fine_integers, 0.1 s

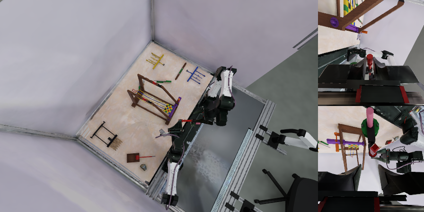R 27 -26 272, 41 41 -81, -50 85 18, 55. L 106 51 219, 55 -81 -18, 21 -8 97, 20. Camera 128 300 1298, 15 -24 -96, -84 -54 1
2653,-2572,27175,-6113,25013,4296,5500,10575,5081,21905,16528,6258,3371,1961

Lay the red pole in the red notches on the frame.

2459,-2701,27877,-6229,24846,4386,5604,10736,5186,21707,16528,6375,3445,0
